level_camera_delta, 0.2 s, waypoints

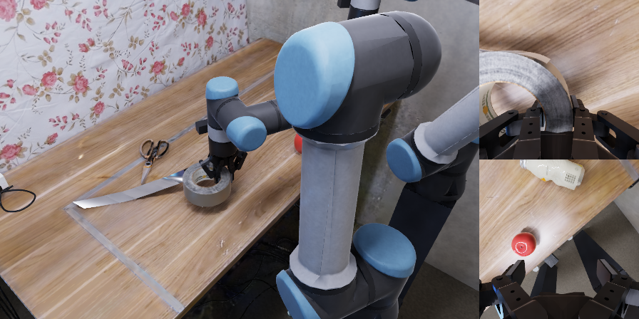R 334 528 1053, -1 100 -1, 99 1 15, 85. L -36 760 792, 0 100 0, 90 0 43, 27. Camera 824, 1 66 75, 100 -1 0

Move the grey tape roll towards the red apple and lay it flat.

R500500500 L589503579500484500473
